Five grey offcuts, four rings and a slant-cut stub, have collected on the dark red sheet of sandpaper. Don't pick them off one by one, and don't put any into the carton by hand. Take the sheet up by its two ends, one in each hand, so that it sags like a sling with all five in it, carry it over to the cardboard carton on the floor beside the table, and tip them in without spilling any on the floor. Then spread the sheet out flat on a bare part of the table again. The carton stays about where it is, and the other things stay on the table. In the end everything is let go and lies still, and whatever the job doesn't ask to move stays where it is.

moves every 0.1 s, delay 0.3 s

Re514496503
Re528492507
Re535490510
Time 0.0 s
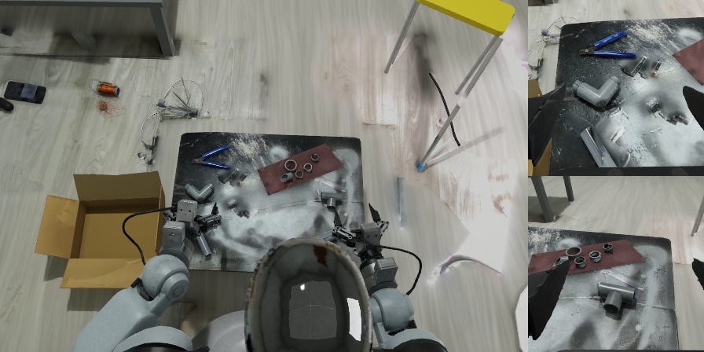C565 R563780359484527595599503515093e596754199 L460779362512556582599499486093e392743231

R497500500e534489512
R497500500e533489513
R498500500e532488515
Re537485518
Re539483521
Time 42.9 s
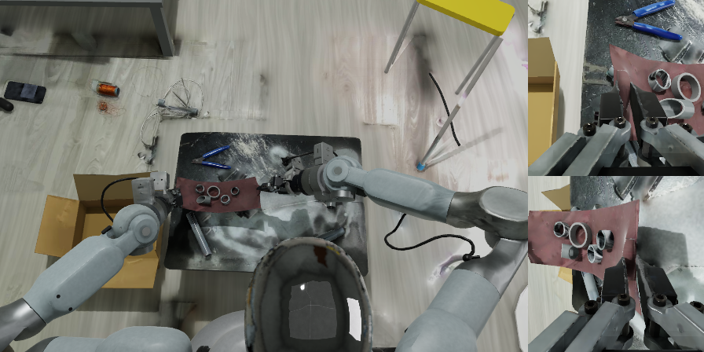C565 R495791375432570519572569503009e621704319 L439789374511578561599486499009e375711258

R470499502499502506493 L471498504500502501492
R461497501499501507493 L459497506
R475499500500501505493e489519502 L473499503
R476500501499501504493e489522501 L474499504500500502492
R470500501499502505493 L470498505
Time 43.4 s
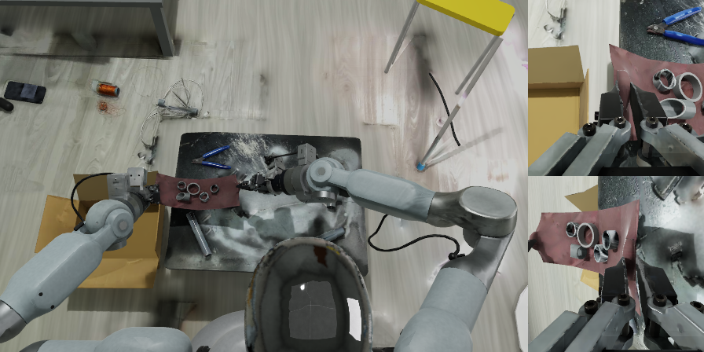C565 R480790376425563519564577500009e613713322 L423788376511579561599488498009e373699255

R461497502499502507493 L459498506500501501492
R475499500499501505493 L473500503
R476499501499501504493e486519500 L472501502
R470498502500502506493e482523500 L470500503499501500492
R461497499499502507493 L458499505499501501492
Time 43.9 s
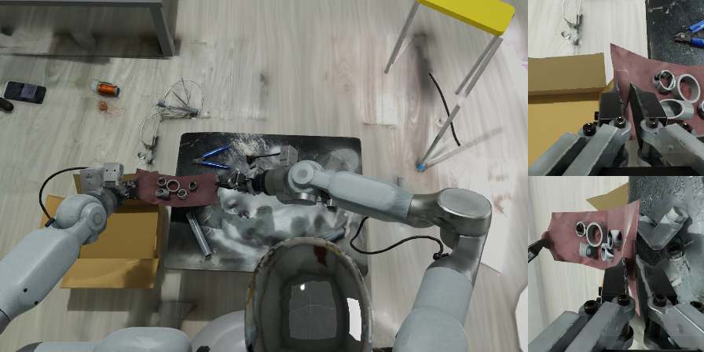C565 R467789377421557521558581497009e606720325 L410787378511578561599489496009e372692253

R476499500499501504493 L472499504
R475498501500501504493 L472499504500500500492
R469498503500502506493e479521499 L470498505500502499492
R461497499499502507493e472526498 L458498506
R476499500499502504493 L472498505
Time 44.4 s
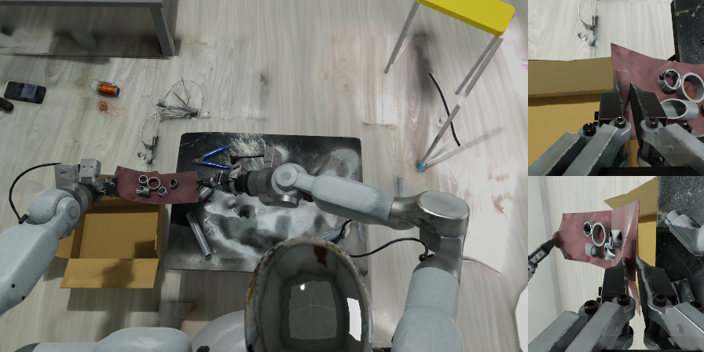C565 R453787379417550523551586495009e597729326 L397786380515578560599487493009e372689253

R476498501500502504493 L474499505500500499492
R469497503500502506493 L470499505500502498492
R461497500499501507493 L458499507
R477499501500501504493 L472499505
R477498501502502504493e481513496 L475503504503500499492
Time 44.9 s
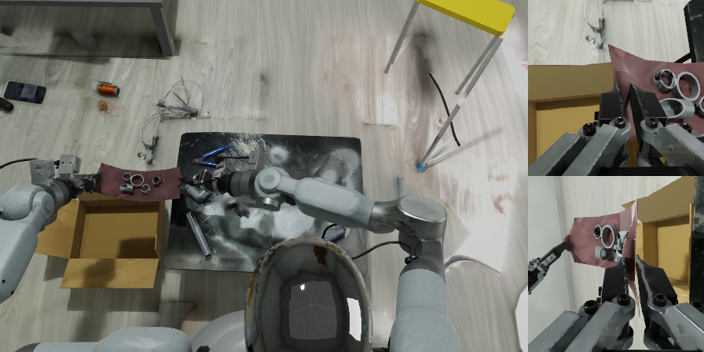C565 R440786379413543525543590493009e588735325 L384785382517578560598485491009e372691253

R471496501504502505493e477515495 L473505503504501499492
R467495496503501506493 L468510500503500500492
R474495497508501505493 L477512500508500499492
R480496498512501503493 L484514500512499499492
R486500494508499502493 L491515495507499499492
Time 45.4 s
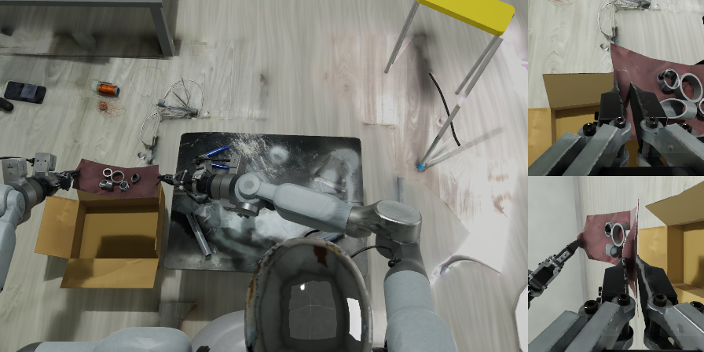C565 R426784380411535529535594496009e577740325 L370786385519575563598484489009e372694254

R493501493510499501493 L498511497509500499492
R498502494515500500493 L502506501516500498492
R498503489517499500493 L505512496516500498492
R499503489518499499493 L506511497516500498492
R501504490518499499493 L506507499517500498492
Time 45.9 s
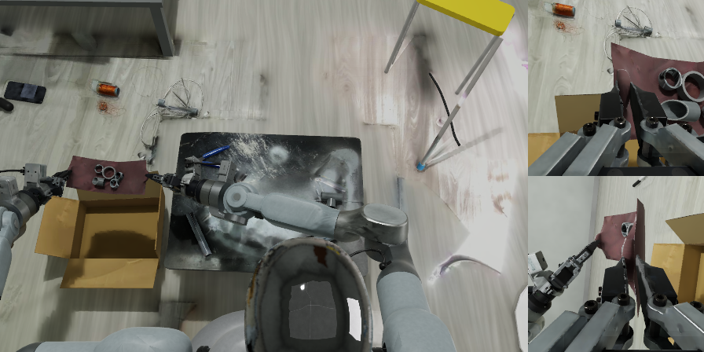C565 R421782380410523537532593519009e572742324 L366789386520555581598486485009e372698254

R502504489517499499493 L506508499517500497492
R503505490517499499493 L506507499516500497492
R503505491517499499493 L504506500516500498492
R502506493513499499493 L502505500512499499492
R501506494509499499493e499509494 L501504500509499499492
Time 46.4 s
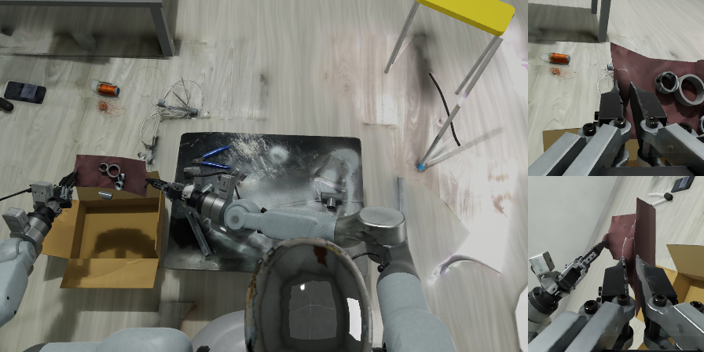C565 R422782378410513543533583545009e573744323 L370790387523528593597487480009e374706254

R499502495504500500493e499508494 L500500501505500499492e505517496
R499501497 Le503509496
R499499498
R498499497
R498499497
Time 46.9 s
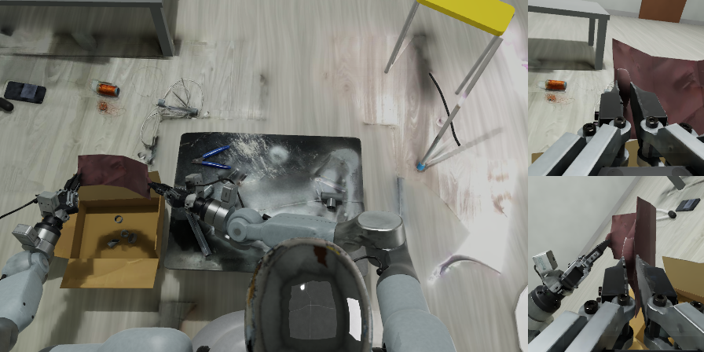C565 R423784376411508544535575556009e573745322 L370791387523515596597488479009e376718253

R498500497
R499499498
R499499498
hold
hold
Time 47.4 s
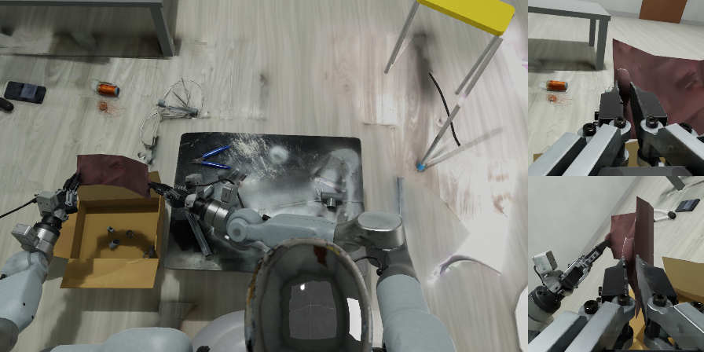C565 R423784376410508544534575556009e573746322 L370791387523515596597488479009e376718253

hold
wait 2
R507501500499501498493 L506500499498499501492
R514501500497502496493 L513500498496499502492
R526499501495502495493 L526499496494500501492
R534499500493502494493 L534500495492501499492
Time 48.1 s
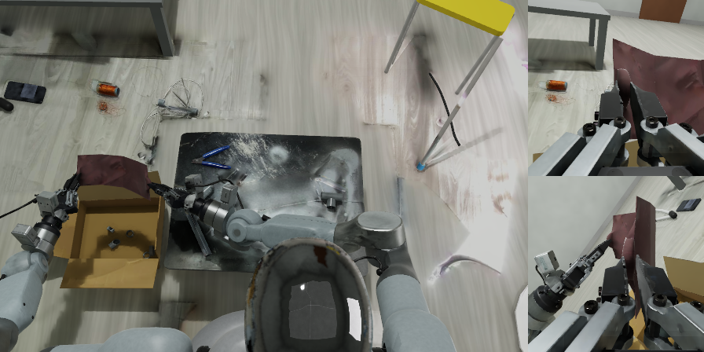C565 R424784376411510545536575555009e576744322 L371791387521517596597489481009e375715253

R531498500493502495493 L533500495492501499492
R530496499494502495493e529492497 L533499495492501499492
R533498498493502495493e531491496 L535500494492501499492
R536499500493502494493 L537500494492501499492
R536499500493502494493 L538501494491501499492
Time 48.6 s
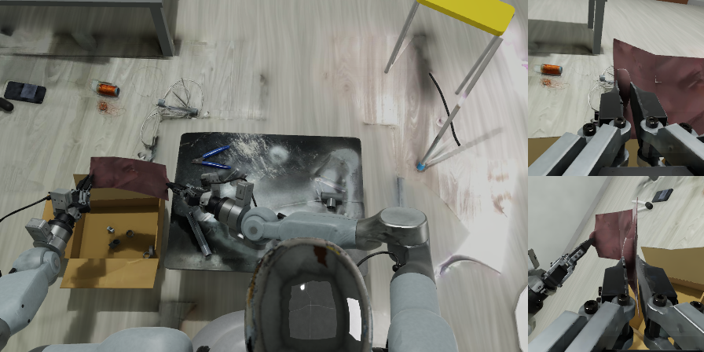C565 R440785376415524547546577543009e589739322 L384791385521530593598487483009e373704253

R536498500493502494493 L539500495491501499492
R536500500493502493493 L538499495492501499492
R536499500494501493493 L538498496493501499492
R536499501494501493493 L537498496493500499492
R537501502494501493493 L537497497493500499492
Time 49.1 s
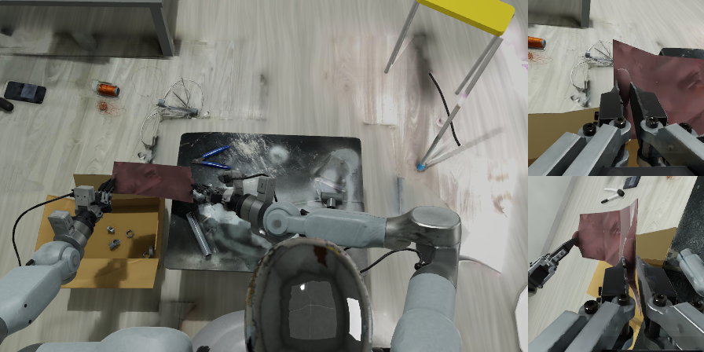C565 R456787376420539546556576532009e602733320 L399793382521543588597483485009e372696253

R536501501495501493493 L538498497494500499492
R537502501495501493493 L538498497494500498492
R536502500495501493493 L539500496494501498492
R536503501495501493493 L537499498494500498492
R536504501495500493493 L537501498494500498492
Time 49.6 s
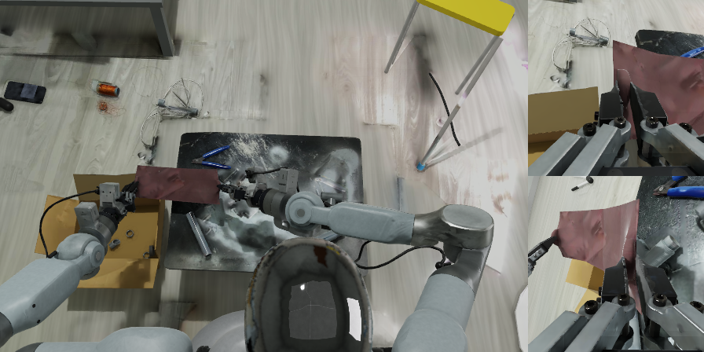C565 R476789375428555542567571521009e614724317 L418794380521555581597481488009e372697253

R537505502496500493493 L538501497494500498492
R537507502496501493493 L537502497495499499492
R537509500495500492493 L538502497495499498492e506536499
R536510500495500492493 L538503497495500498492e508538500
R537510502496500492493 L535504498495500498492
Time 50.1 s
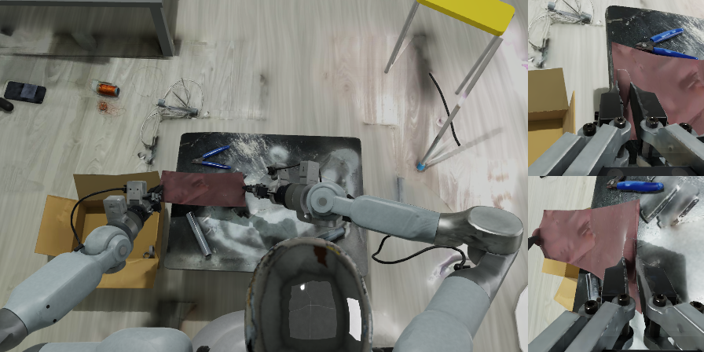C565 R492792375435566537575565515009e622718314 L433795378521562575597479491009e374706254

R537513500496500492493 L535505498495500499492
R538513501496500492493e511494490 L535507497495500499492
R537515501497500493493 L536509497496500498492
R536516502498500493493 L534511497496499498492
R535518500498500492493 L533513496496499498492
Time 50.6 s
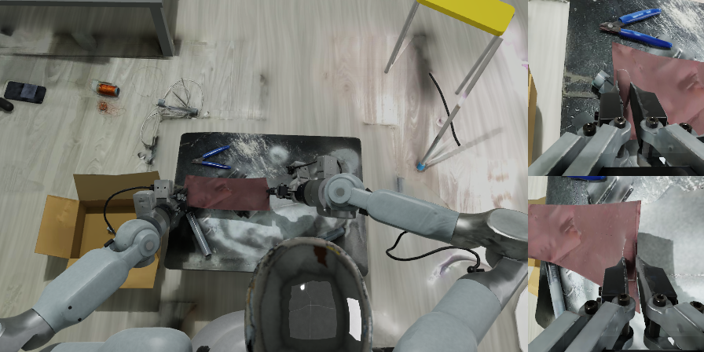C565 R512798374445578530583554511009e629713309 L452799377522569569597476493009e379726256

R533520500499500493493 L531514497497500498492
R529519501499499494493 L526515497
R525518500499500495493 L519515498
R520515500500500496493 L515513498499499500492
R514510500500500497493 L509508499
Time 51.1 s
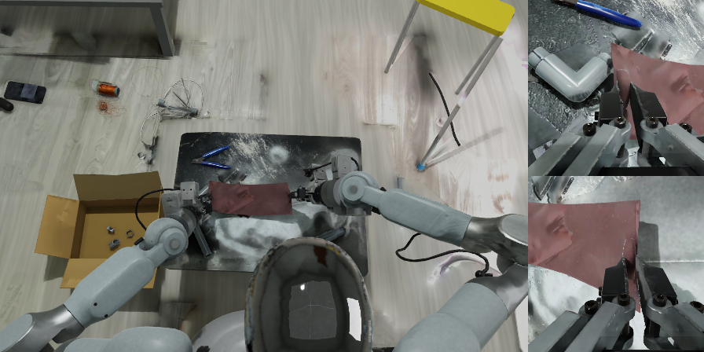C565 R526806374454584528589545511009e632712306 L467806375523572565596474495009e386739260

R511510500 L507508499
R509511500500500498493 L505508500499500500492
R509512499 L505509499
R507509499500500498493 L503508499
R506508500e499496503 L503508499
